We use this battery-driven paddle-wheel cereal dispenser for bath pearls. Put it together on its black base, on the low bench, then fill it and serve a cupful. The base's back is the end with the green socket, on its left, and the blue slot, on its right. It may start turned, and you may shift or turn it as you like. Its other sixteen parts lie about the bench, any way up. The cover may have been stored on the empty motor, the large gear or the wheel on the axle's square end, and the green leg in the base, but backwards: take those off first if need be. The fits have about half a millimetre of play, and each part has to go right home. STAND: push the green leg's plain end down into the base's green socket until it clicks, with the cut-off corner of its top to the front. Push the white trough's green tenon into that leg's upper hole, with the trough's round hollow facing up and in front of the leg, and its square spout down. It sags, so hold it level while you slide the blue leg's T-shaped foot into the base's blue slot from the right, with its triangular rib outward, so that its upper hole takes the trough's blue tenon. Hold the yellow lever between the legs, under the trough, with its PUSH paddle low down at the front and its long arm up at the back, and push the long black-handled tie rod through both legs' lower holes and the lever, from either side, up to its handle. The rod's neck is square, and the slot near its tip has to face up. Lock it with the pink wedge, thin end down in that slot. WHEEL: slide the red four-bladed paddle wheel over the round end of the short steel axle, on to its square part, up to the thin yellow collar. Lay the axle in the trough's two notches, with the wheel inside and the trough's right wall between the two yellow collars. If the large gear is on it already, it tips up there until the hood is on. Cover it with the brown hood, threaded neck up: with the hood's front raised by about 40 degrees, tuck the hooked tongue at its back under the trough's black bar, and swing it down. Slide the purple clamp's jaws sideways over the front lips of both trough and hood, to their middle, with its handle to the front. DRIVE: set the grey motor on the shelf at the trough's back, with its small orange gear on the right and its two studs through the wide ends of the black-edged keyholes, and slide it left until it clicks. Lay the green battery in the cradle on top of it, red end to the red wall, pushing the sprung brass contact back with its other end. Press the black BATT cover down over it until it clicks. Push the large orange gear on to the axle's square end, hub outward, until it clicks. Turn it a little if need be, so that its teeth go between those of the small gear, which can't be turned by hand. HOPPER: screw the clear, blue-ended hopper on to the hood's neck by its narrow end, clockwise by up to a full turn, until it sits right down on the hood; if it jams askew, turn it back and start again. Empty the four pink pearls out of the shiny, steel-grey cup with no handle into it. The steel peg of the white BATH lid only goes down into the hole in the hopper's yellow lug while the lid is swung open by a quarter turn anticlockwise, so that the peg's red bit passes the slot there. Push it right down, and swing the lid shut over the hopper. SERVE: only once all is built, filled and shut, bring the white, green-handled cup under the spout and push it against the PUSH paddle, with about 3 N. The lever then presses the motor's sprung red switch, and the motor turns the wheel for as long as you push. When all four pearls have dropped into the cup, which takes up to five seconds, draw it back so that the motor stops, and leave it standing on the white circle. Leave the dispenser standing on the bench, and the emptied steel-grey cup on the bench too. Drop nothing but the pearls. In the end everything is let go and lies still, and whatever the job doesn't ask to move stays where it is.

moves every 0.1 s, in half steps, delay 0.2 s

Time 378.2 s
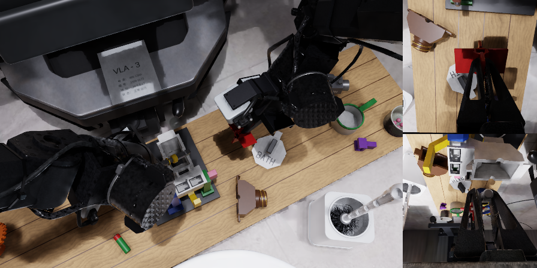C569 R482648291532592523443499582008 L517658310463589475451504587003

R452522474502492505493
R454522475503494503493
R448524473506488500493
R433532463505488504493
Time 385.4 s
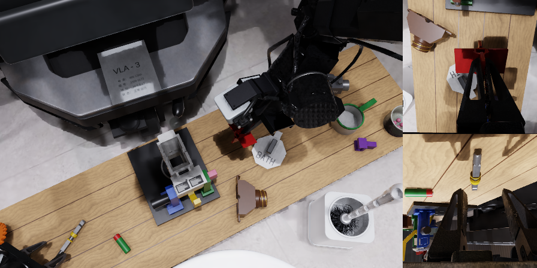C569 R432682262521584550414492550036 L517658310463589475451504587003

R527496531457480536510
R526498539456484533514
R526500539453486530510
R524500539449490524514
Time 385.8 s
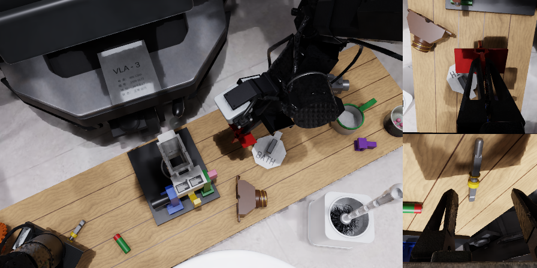C569 R436682267489596525411479542053 L517658310463589475451504587003

R525500537446492521510
R522500540446496519506
R524500540446498515500
R523500536443500509500
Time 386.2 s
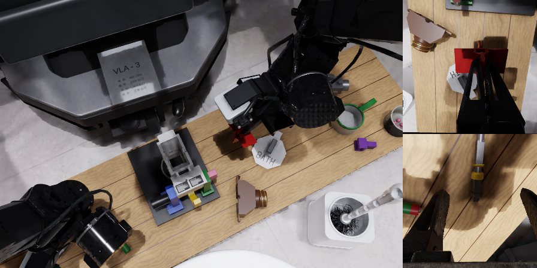C569 R439682271470594486413480546069 L517658310463589475451504587003

R523502536442502507500
R516508527456502503500
R508512518470502502500
R497512503485502501500
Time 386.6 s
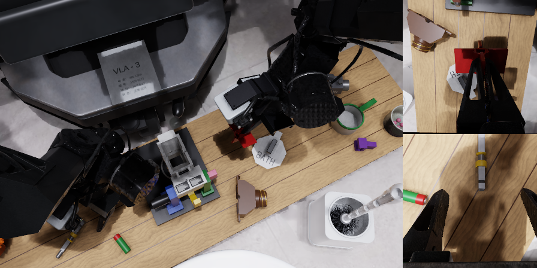C569 R443682277463580452415493553069 L517658310463589475451504587003

R496510494
R496504494
R498502495
hold
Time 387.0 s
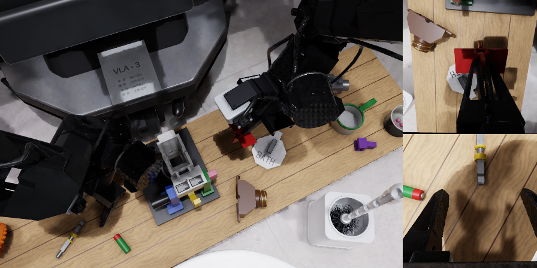C569 R443684278462574444416497554069 L517658310463589475451504587003

hold
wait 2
R496510488501500504460
R492518482502500507460
R488522479500502506474
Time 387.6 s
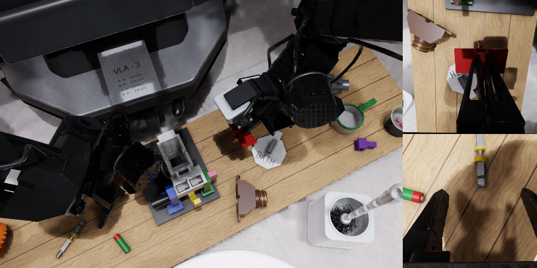C569 R443684277462574444416497554063 L517658310463589475451504587003

R494514487499502504493
R495512490
R498512489
R496514488
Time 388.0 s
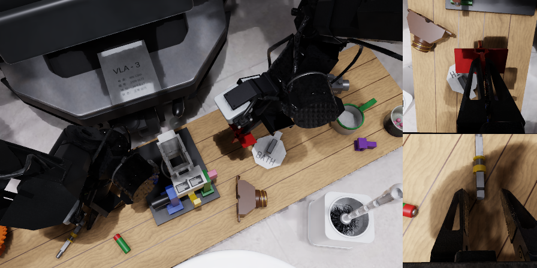C569 R441687275459573445416493554031 L517658310463589475451504587003

R495512490
R498508493
R498508493
R498510493
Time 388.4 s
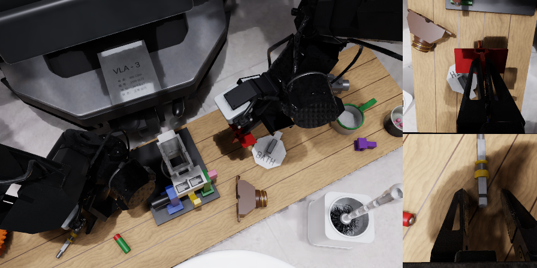C569 R440690273459572445416493554031 L517658310463589475451504587003

R498508495500500500469
R499504497500500500469
R503502499501500498483
R503500499500500500493
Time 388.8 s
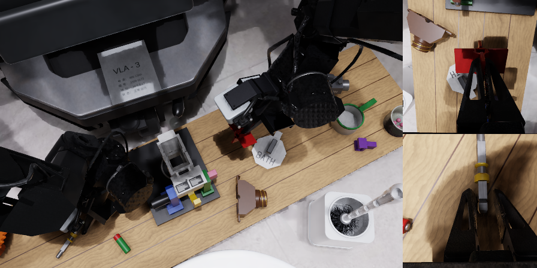C569 R439691272459573445416493554013 L517658310463589475451504587003

R503500499500500500493
R503500499499500497493
hold
hold
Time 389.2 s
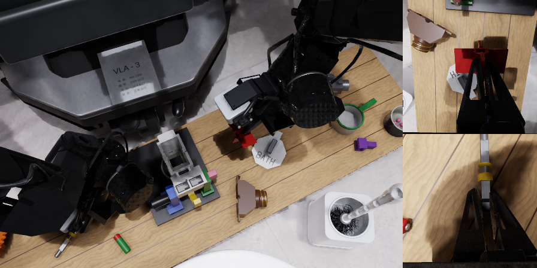C569 R439691272459573445416493554008 L517658310463589475451504587003

hold
hold
R500480500
R502460501
R512446502515482501493
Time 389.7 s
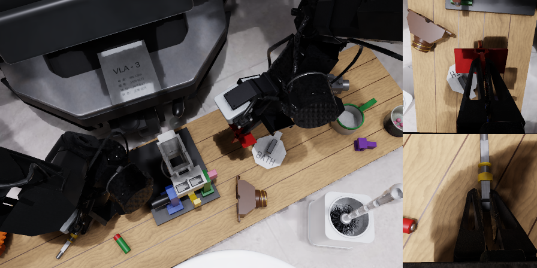C569 R440691272459573445416494554008 L517658310463589475451504587003

R524442504525464501493
R524452509534454500493
R522462514538450501493
R521466514535448502493
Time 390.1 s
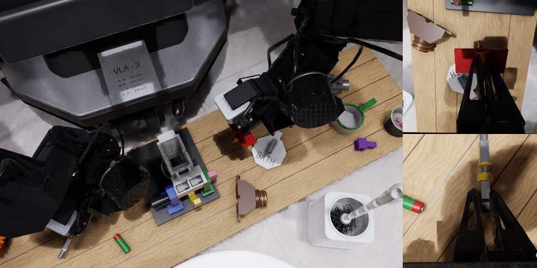C569 R442683273467579449408486537008 L517658310463589475451504587003

R523468513534446500493
R522470510531444496493
R519468507527444495493
R519468507524444494493
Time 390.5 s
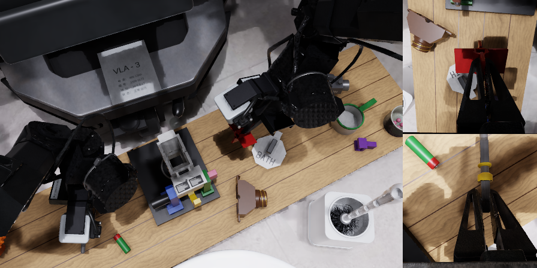C569 R447677275485591462402481495008 L517658310463589475451504587003

R521468507522442493493
R520470509519442490493
R520470509516442486493
R521470507511442483493
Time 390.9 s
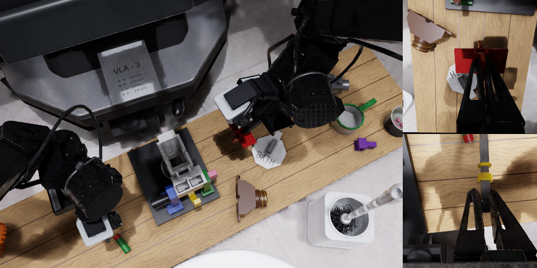C569 R452672278503597476413491451008 L517658310463589475451504587003

R521470506509442482493
R519470507505442481493
R518470509504442478493
R517470511501442475493
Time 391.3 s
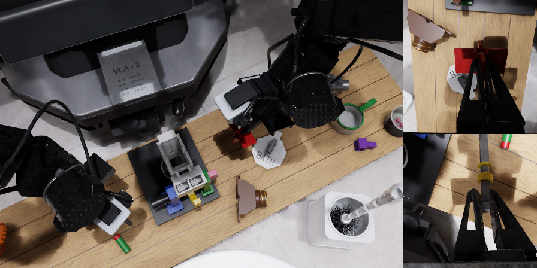C569 R457666280523597490442505418008 L517658310463589475451504587003

R521470507497444473493
R521472507493446472493
R521472506490446469493
R521472506488448468493
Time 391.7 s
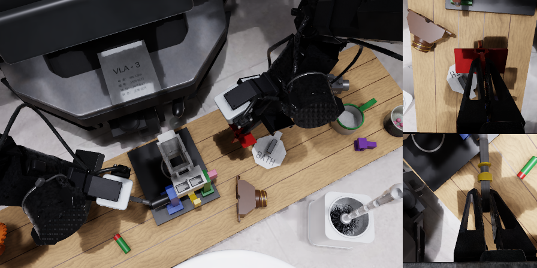C569 R462661283542591504484512402008 L517658310463589475451504587003

R521472506486448467493
R522470504483450464493 L485486499511490506498
R523472502481454463493 L470474500522480510498
R521474506477456462493 L449450494533470516498
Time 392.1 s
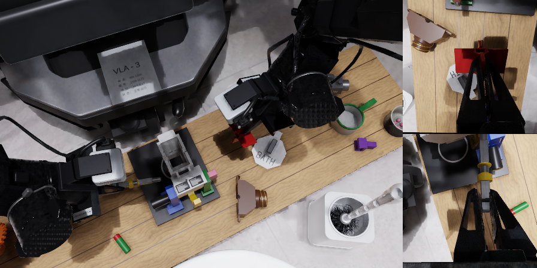C569 R467655285558580517526502403008 L516658311462590477450501587003

R523476508476456460493 L439438493539462521498
R523476508477460458493 L432430493543462517499
R521476506475462457493 L431430496547464512499
R524476504471464456493 L425428496548466509499
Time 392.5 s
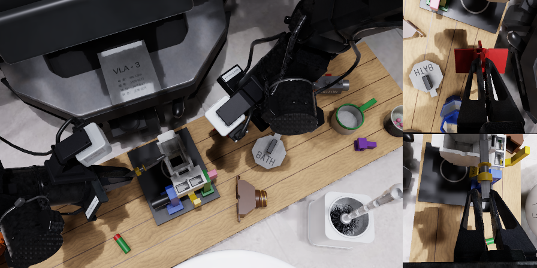C569 R471649288571564528553476419008 L507650313456590492432473568003

R524474504469466455493 L424428498549464505499
R523474506470470453493 L439446487533476501499
R524474504468472452493 L453466477519488500499
R523478506468472452493 L474488478510494502499
